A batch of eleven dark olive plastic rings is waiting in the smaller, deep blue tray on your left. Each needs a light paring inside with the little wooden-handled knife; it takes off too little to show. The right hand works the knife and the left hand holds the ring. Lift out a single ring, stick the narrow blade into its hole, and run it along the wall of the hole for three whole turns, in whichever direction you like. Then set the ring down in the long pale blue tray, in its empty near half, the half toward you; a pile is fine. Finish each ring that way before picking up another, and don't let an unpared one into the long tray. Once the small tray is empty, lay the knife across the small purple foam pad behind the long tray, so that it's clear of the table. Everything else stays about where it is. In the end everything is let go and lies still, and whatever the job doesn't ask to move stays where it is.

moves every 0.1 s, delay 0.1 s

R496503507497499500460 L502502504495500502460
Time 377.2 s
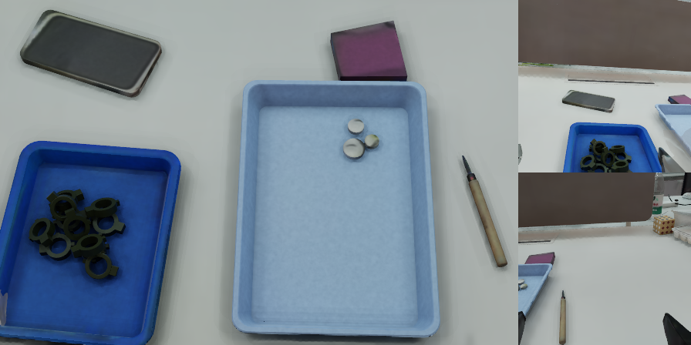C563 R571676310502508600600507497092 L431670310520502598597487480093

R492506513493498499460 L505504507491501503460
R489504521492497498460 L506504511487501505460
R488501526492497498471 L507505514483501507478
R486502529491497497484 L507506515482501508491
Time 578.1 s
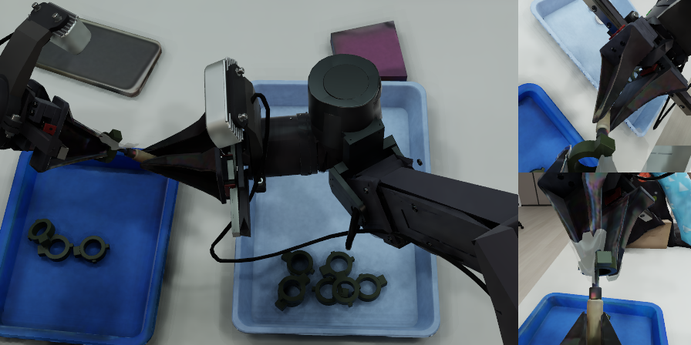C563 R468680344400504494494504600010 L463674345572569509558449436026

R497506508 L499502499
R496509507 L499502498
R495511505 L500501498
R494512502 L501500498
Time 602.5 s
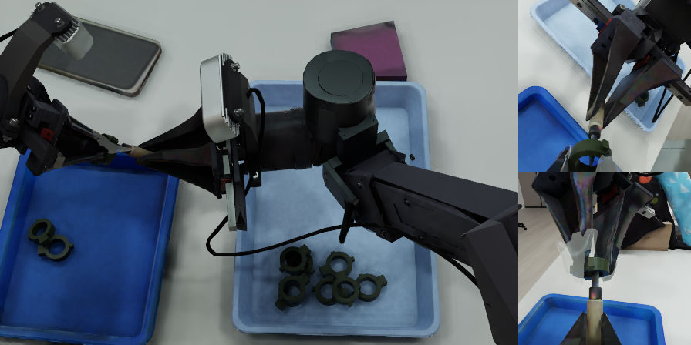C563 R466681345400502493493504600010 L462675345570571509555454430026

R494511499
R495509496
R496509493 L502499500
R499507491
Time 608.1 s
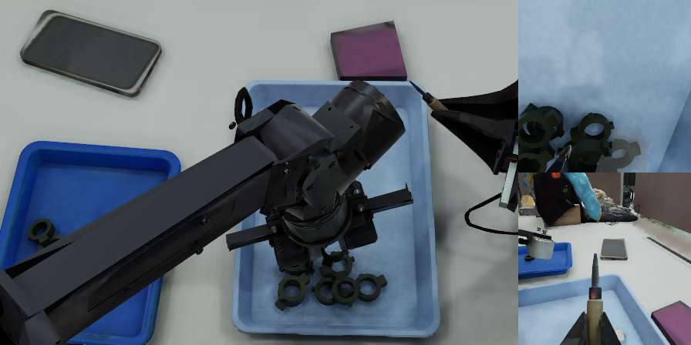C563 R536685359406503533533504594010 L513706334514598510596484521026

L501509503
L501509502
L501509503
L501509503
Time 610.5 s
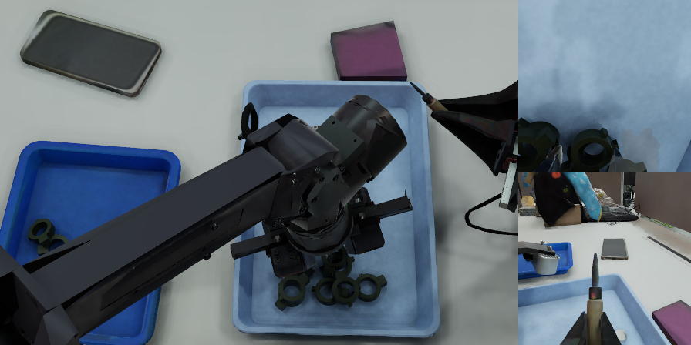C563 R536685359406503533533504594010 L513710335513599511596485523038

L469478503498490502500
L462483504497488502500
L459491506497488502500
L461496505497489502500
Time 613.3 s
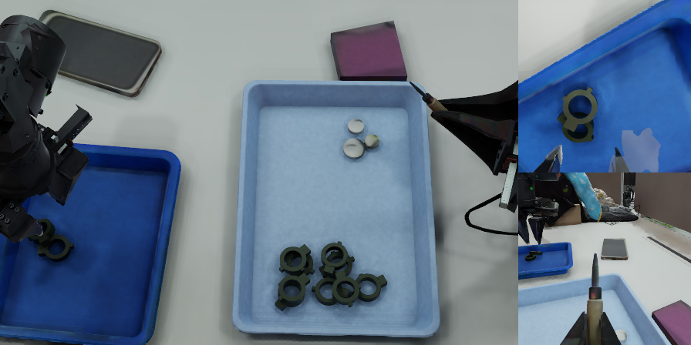C563 R536685359406503533533504594010 L440704343498600498556503583038

L492499499498498500500
L491500499498497500500
L492500499
L495500499
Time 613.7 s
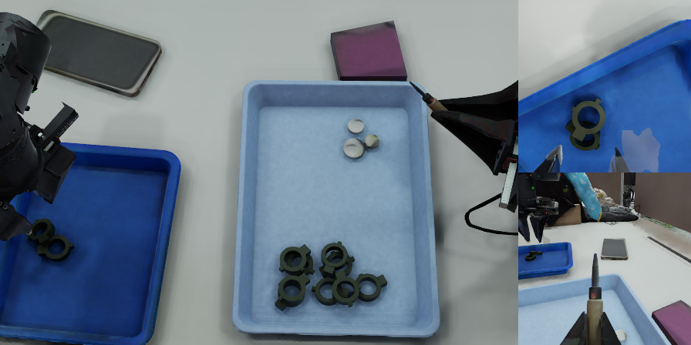C563 R536685359406503533533504594010 L437704343498600497554504584038

L498500499
hold
hold
hold
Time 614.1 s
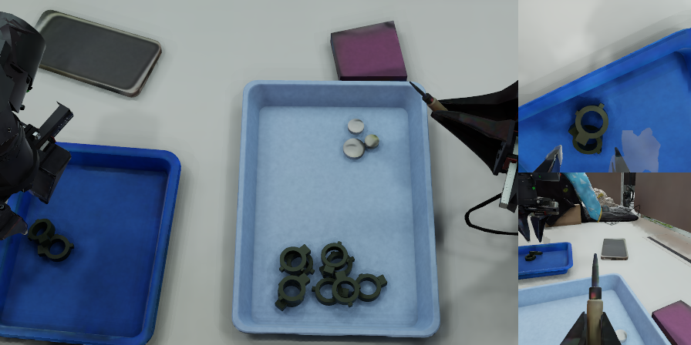C563 R536685359406503533533504594010 L437704343497600497553504585038

hold
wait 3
L500503500500498501500
L499506500500497502500
L499506500500497502500
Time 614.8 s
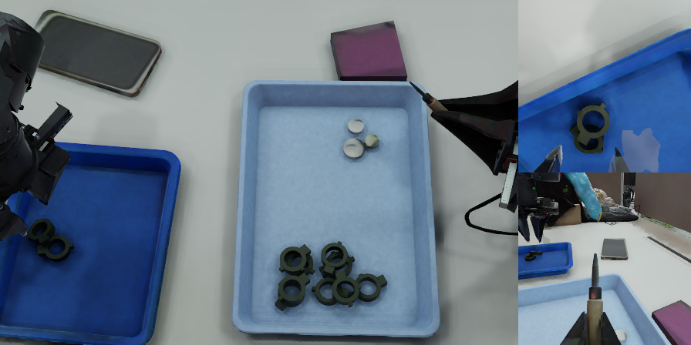C563 R536685359406503533533504594010 L436705343498600496552505585038

L498506501501497502500
L498507501501496503500
L498506501501497503500
L497507501501496503500
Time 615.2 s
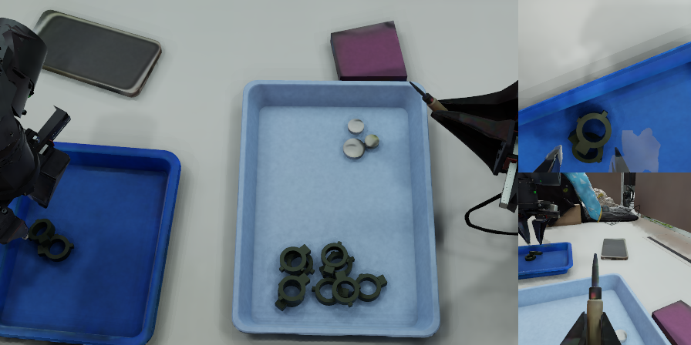C563 R536685359406503533533504594010 L436707343496600496548506587038

L498508501500496503500
L498507501500497503500
L498506500
L498507501
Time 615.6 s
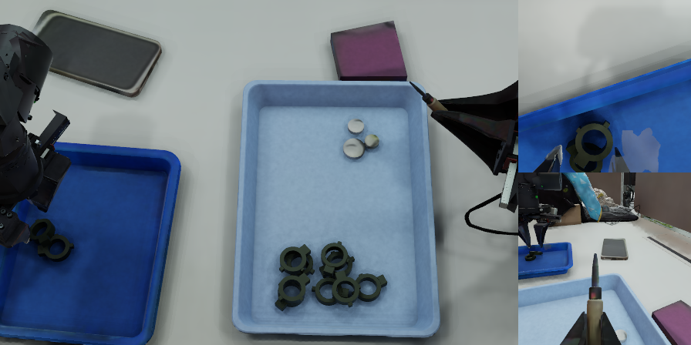C563 R536685359406503533533504594010 L435709343494600495545507589038

L498506500
L498506501
L498507501
L498507500
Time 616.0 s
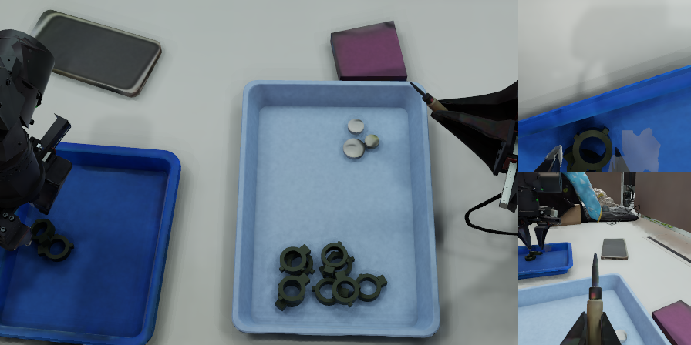C563 R536685359406503533533504594010 L435711343494600495544507589038

L499507500
L498507500
L498506501
L499504501
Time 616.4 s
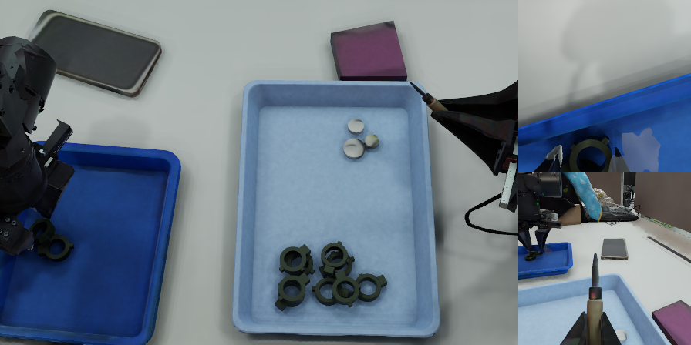C563 R536685359406503533533504594010 L435714343494600495544507589038

L499502500
L498501500
hold
hold
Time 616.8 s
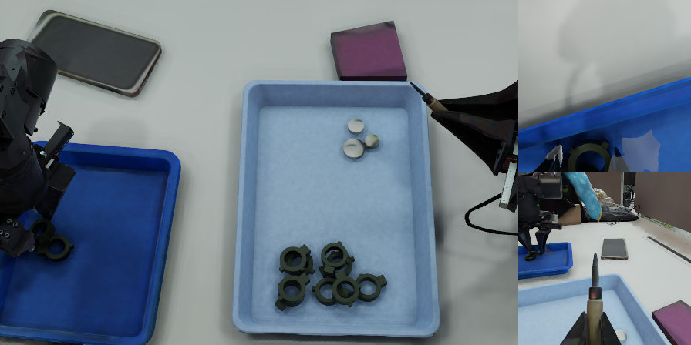C563 R536685359406503533533504594010 L435714343494600495544507589038

hold
hold
hold
hold
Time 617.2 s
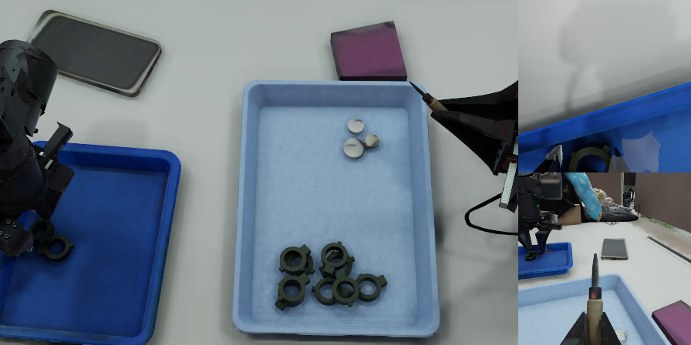C563 R536685359406503533533504594010 L435714343493600495544507589038

L500500500500500500462
L500500500500500500462
L500499500500500500476
L500499500500500500476
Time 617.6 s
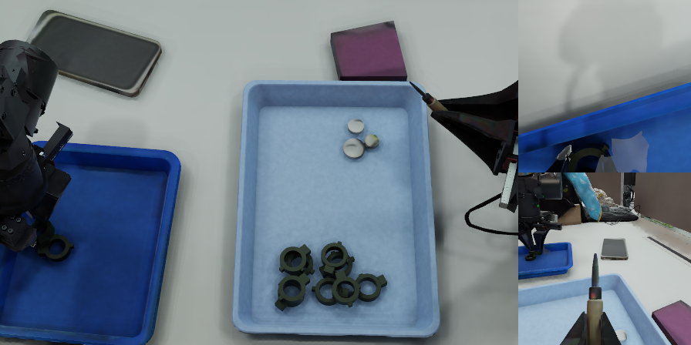C563 R536685359406503533533504594010 L435714343493600495544507589026

L500500500500500500476
L501487500501500499490
L502475501
R487501497500498500491 L507468501506504495490
R474502495500495500491 L510468500510508491490
R464503493500494500491 L514474501511509489490
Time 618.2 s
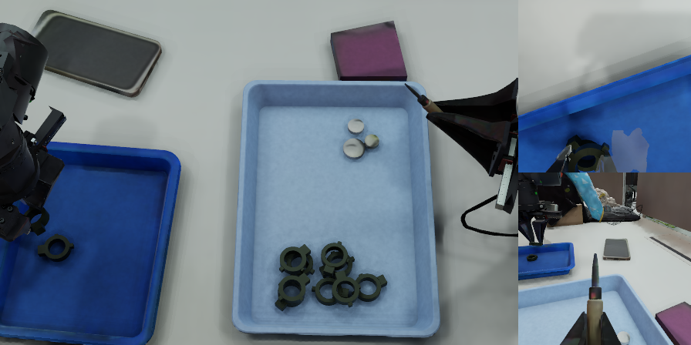C563 R533686358405503531531504595010 L435706343496600501546501589026

R464503494500494500491 L515479503510509490490
R465504495500495500491 L514483503509508491490
R465506495500494500491 L515483503509508491490
R464507494500494500491 L517482503509508491490
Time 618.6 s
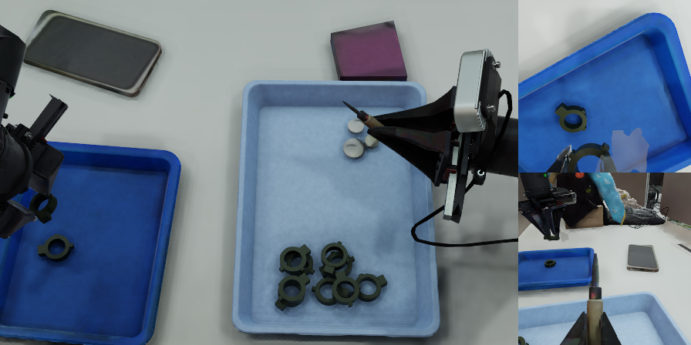C563 R519686355402502521521504598010 L440698344507599513554485583026

R465506494500495500491 L517482503509508491490
R465506495500495500491 L517482503510508491490
R465506495500494500491 L518482503510508491490
R465506495500494500491 L519482503510508491490
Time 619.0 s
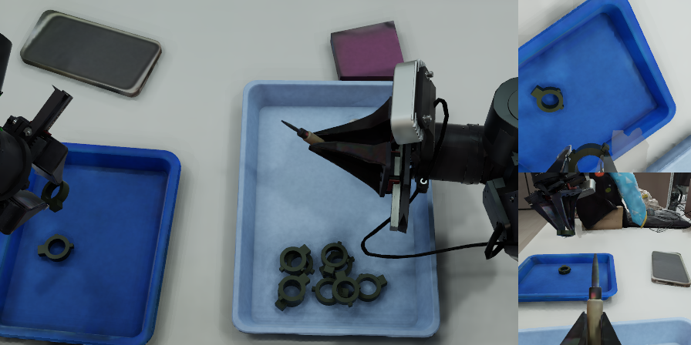C563 R505687351401502512512504599010 L445691345518596523558471576026

R464506494500494499491 L519482503510508490490
R464506494500495499491 L519482504510508490490
R465507495499495500491 L519482504510508491490
R466507495499495500491 L519482503510508491490
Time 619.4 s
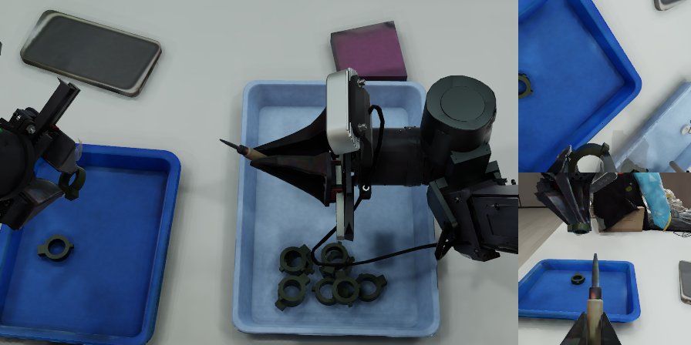C563 R491688348400502503503504600010 L451685345529590532560456567026

R469505496499495500491 L518483503509508492490
R473503496500496500491 L515485503508507493490
R479504498500497499491 L513488503507506494490
R486504499 L510491502506505495490
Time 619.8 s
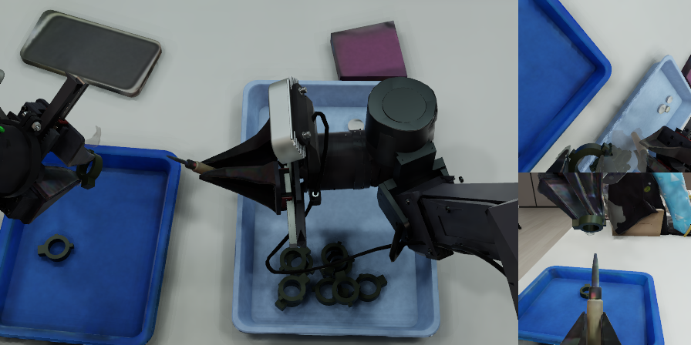C563 R479689345400502495495504600010 L456680346539584538561446558026

R489501500 L509491502505504495490
R490499501499500500491 L509491502505504496490
R491498501 L509491503505504496490
R492499501 L508492502504504496490
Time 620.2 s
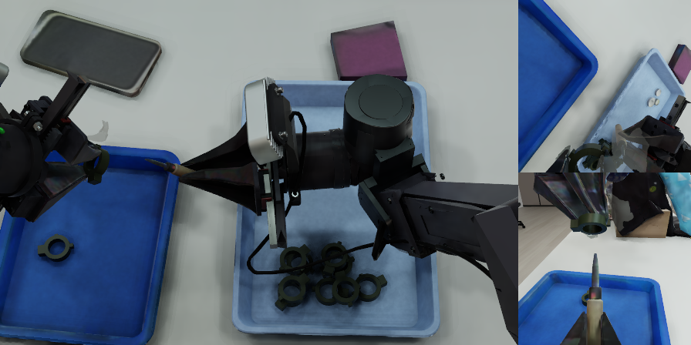C563 R475688344400502494494504600010 L458678346543581540561441554026

R493500501 L507493502504503496490
R492499501 L507493502504503497490
R492499501 L507493502504503497490
R494499501 L507493502503503497490
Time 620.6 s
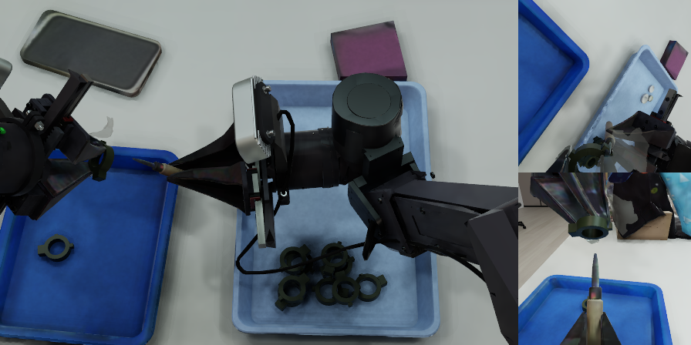C563 R472687344400503493493504600010 L459677346545579542560439551026

R497500501 L505494502502503497490
R499501502 L504495502502503498490
R499500502 L504496502502502498490
R499500502 L504496502502502498490
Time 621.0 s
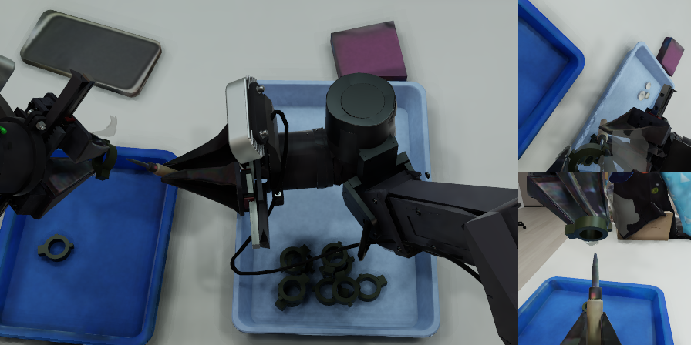C563 R471687344400503493493504600010 L460676346546578542560438550026

R499500502 L504496502502502498490
L503497501
L502498501
L501499501
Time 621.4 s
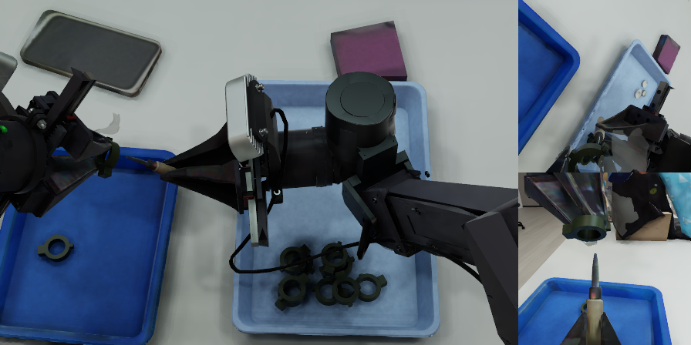C563 R471687344400503494494504600010 L461675346548577542560436548026

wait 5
R498497498
R496494495
R492491495
R491487497
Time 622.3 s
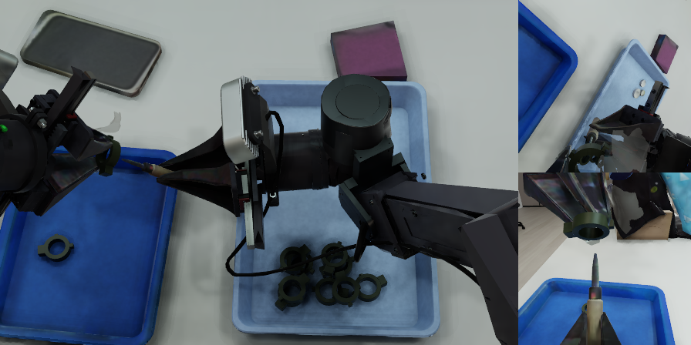C563 R470687343400503494494505600010 L461675347548577542560436548026

R490487499
R490489499
R491495499
R493500499
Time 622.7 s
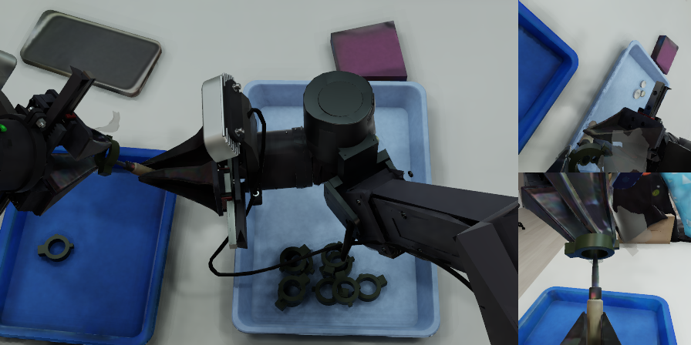C563 R466684343400503494494505600010 L461675347548577542560436548026

R497500496
R500499492 L502499499
R502497491 L502499499
R505494490 L502498501
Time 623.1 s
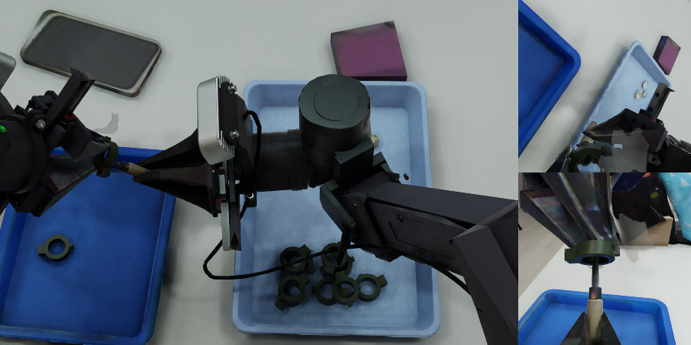C563 R465684342400503496496504600010 L461675346548577542560436548026

R506492493 L500498501
R507490495501497500491 L499499502
R507490500501497500491 L498500501
R506491503 L498501501
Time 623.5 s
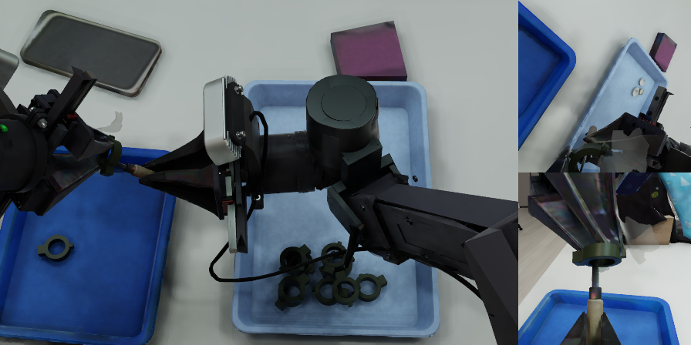C563 R467683341400504495495506600010 L462675347549576542560435547026

R504492506 L498501500
R502494507
R499498507
R497503507
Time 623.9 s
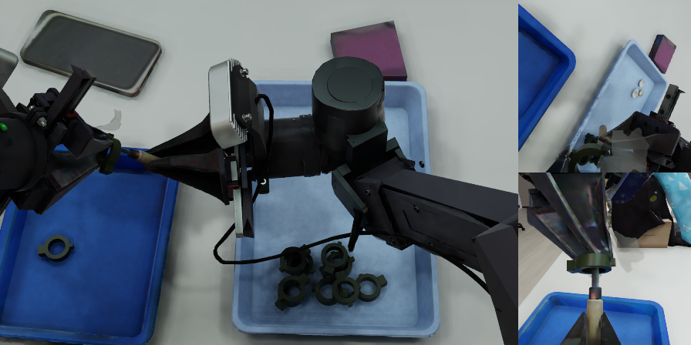C563 R468680344400503494494505600010 L461675347549576543560435547026

R495506505
R494507503
R494507500
R494506498
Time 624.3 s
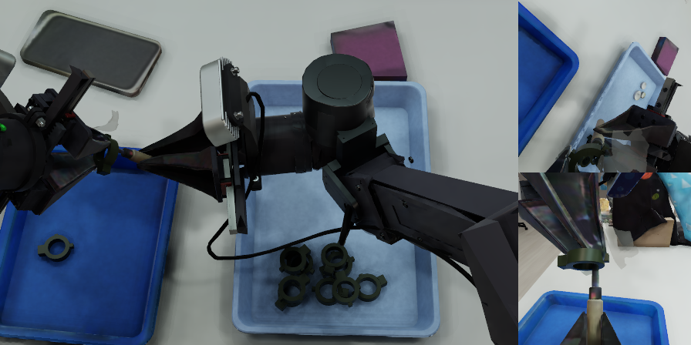C563 R466682345400503492493505600010 L460675347547577543560436548026

R496506495 L502499499
R497505493 L502499499
R500503491 L503499500
R501501490 L503497502
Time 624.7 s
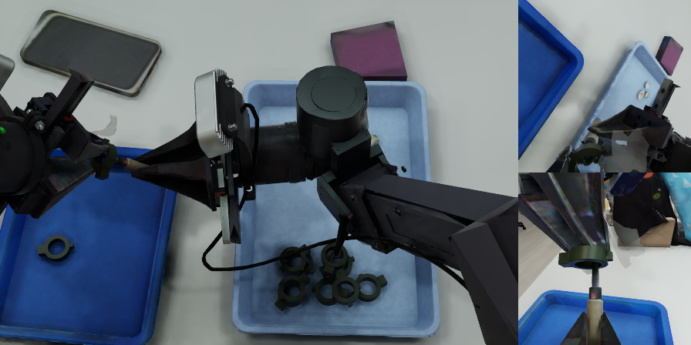C563 R465684343400503493494504600010 L460676346547578541560437549026

R503497490 L502496503
R505494491 L501497502
R506492494 L500498502
R507490496 L498499503
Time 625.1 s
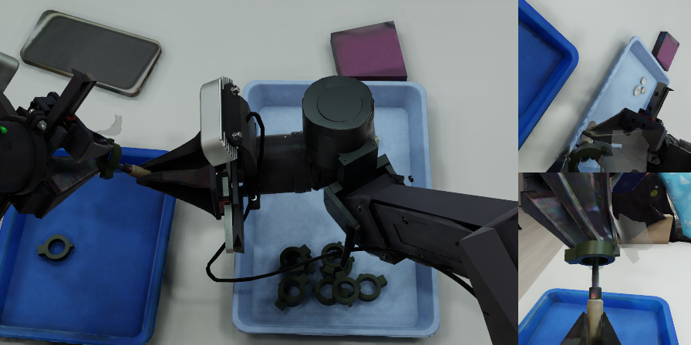C563 R466684342400504496496505600010 L462675346549577541560436548026

R506490499 L497501502
R506491502 L497503500
R504492505 L497503499
R502493507 L498503498
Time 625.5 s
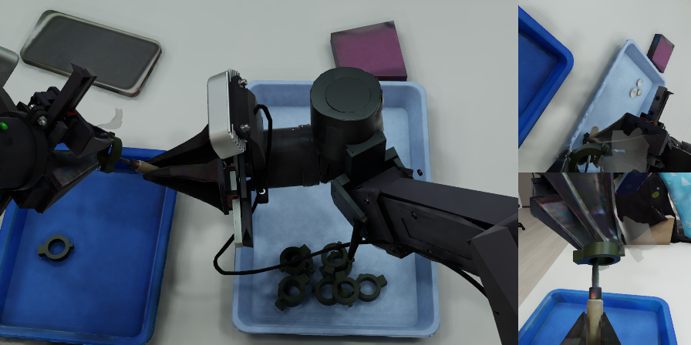C563 R468682342400504494495506600010 L462674347549576543560435547026

R499498507 L499503498
R497504506 L499502498
R495507504 L499502498
R494506503 L500502498
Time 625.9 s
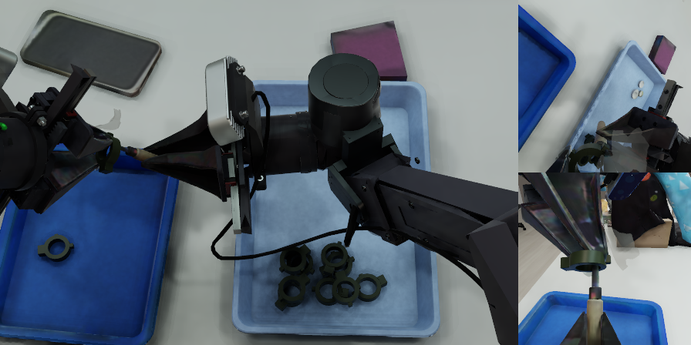C563 R467681345400503493493505600010 L461675347548576543560435547026

R494506500
R494506497
R495505495 L503498499
R497505493 L503498500
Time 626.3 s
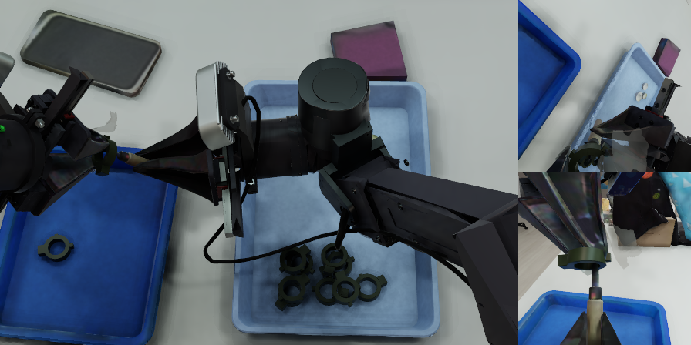C563 R465683344400503492493505600010 L460675347547577542560437549025

R500503492 L502498500
R502501490 L503497501
R504497490 L502497502
R505494491 L501497503
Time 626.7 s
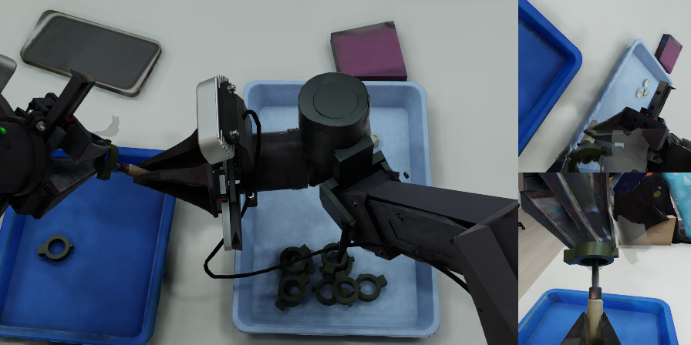C563 R466684342400503494494505600010 L461676346548577541560437549025

R506492494 L500498503
R506490496 L498499503
R506490499 L497500502
R506491502 L497502500
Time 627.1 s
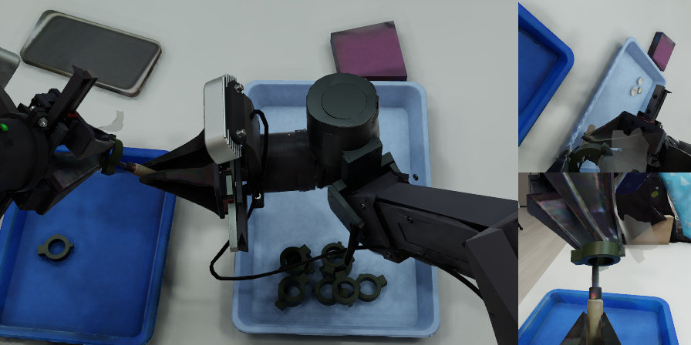C563 R467683341400504495495506600010 L462674347550576542560435547025

R504492506 L497503499
R502493508 L498502499
R499498507 L499502499
R497504506 L499502498
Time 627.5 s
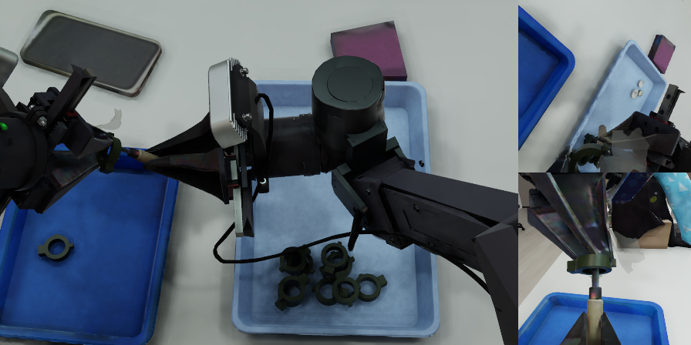C563 R468680344400503494494505600010 L461675347549576543560435547025

R495506504 L499502498
R494506503 L500502498
R494506500
R494507497
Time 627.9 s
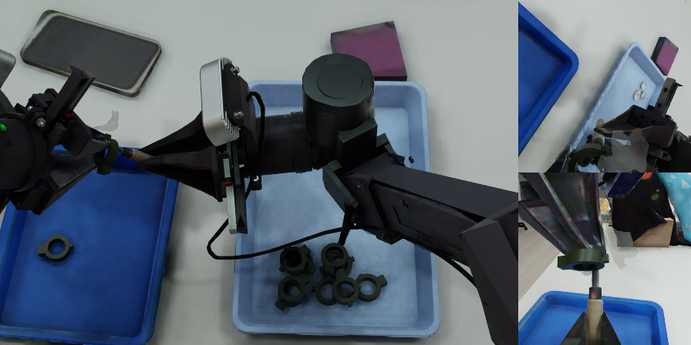C563 R466682345400503492493505600010 L460675347547577543560436548025

R496506495 L502499499
R497505493 L502499499
R500502491 L502498500
R501500490 L503497502
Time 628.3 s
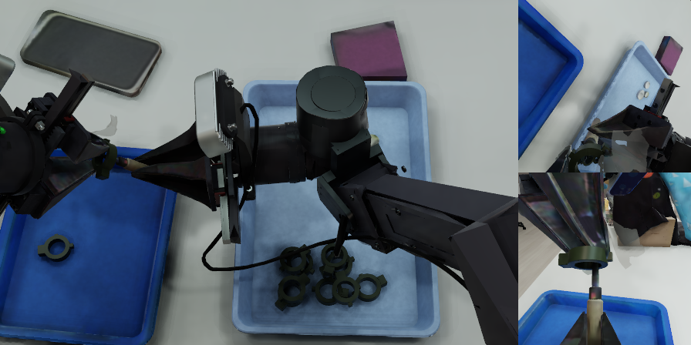C563 R465684343400503493494504600010 L460676346547578541560437549025

R504496491 L503496503
R505493492 L501497503
R506491494 L500498503
R507490496 L498499503
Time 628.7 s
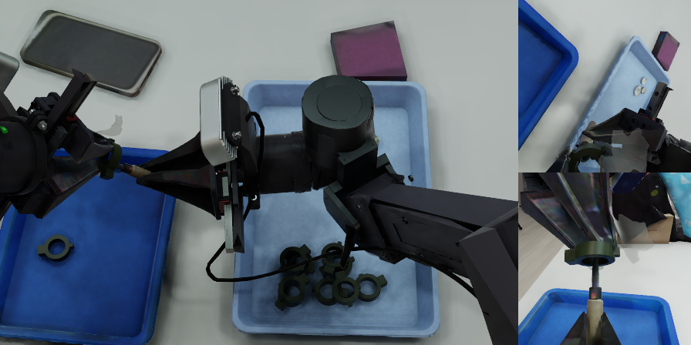C563 R466684341400504496496506600010 L462675346549577541560436548025

R507490499 L497501502
R506491502 L497502500
R504493505 L498503499
R502493506 L498503499
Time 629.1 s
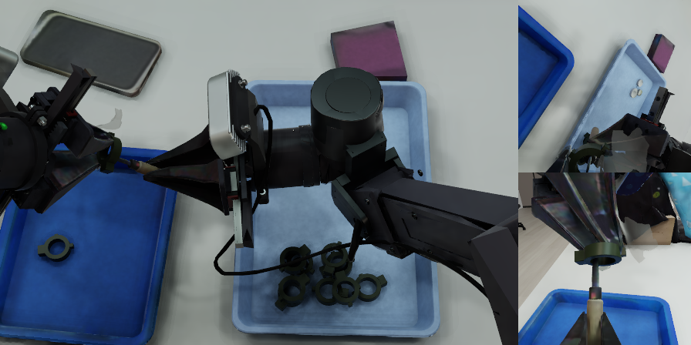C563 R468682342400504494494506600010 L461674347549576543560435547025

R501496505 L499502498
L499502498
L499502498
L500502499
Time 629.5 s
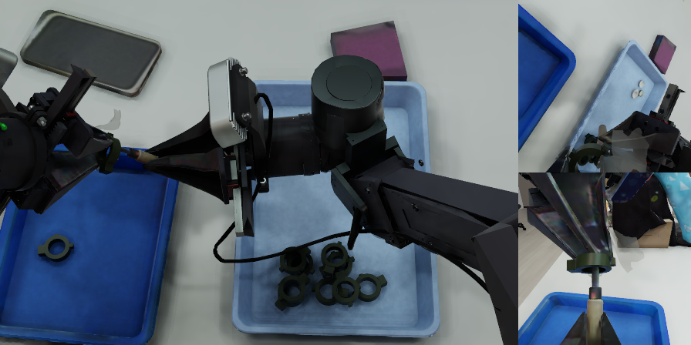C563 R468680343400503494494505600010 L461675347549576543560435547025

hold
R499505498
R495510496
R502513497
R509514498
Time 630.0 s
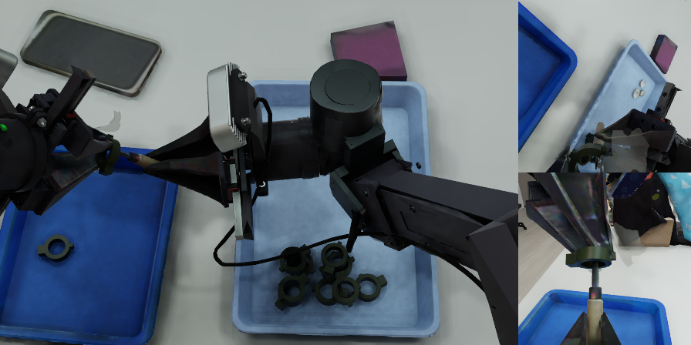C563 R468683343400503493493505600010 L461675347548577542560436548025

R522512503501502501491 L512504496501502503490
R532510506501503501491 L524507492503504506490
R524505504 L521505494503504504490
R523500503501503500491 L521504496504504505490
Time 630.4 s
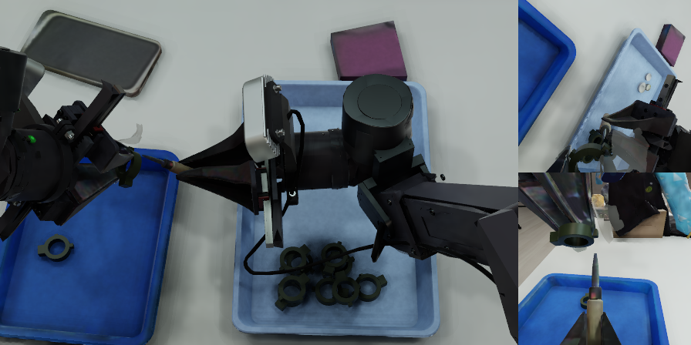C563 R476688345400503497497505600010 L467677344547579541565438545025

R526496502501504500491 L526506495505504507490
R533494506501505501491 L534510491505506508490
R524494505502504501491 L523507495503504505490
R523495503501504501491 L521507497503503506490
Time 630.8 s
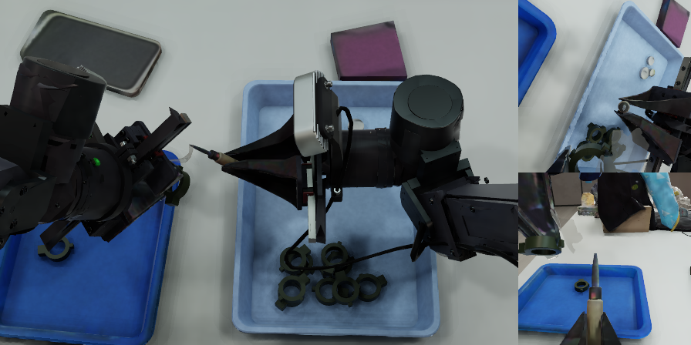C563 R487688347400503503503505600010 L478680340543581541573442537025

R526495503501504500491 L527508495504504507490
R533494507501505500491 L534508492505506508490
R524495505501504500491 L523503497505503505490
R522497503501504500491 L522503498505503505490
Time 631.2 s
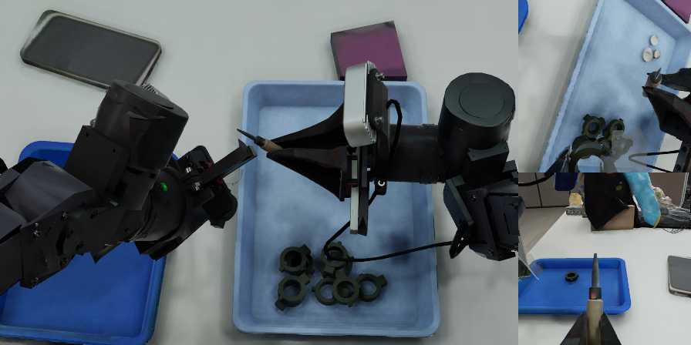C563 R498687350400503509510505599010 L488684337538583540581449530025

R526497503501504501491 L528505496505504506490
R534495506502506501491 L535508493505505508490
R524495504501504500491 L524505496504504505490
R522495503501503500491 L521505496504503506490
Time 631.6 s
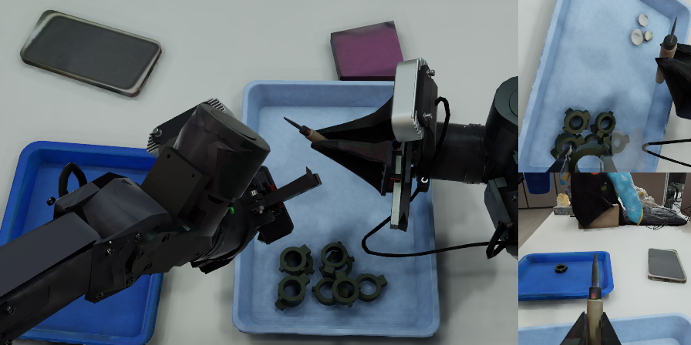C563 R508687353401503516516505599010 L499687334534585541586455522025

R526497503500504500491 L527506495505504507490
R534497506500506500491 L533509491505506509490
R523496504501504500491 L522506493503504506490
R521496503501503500491 L519506496504503506490
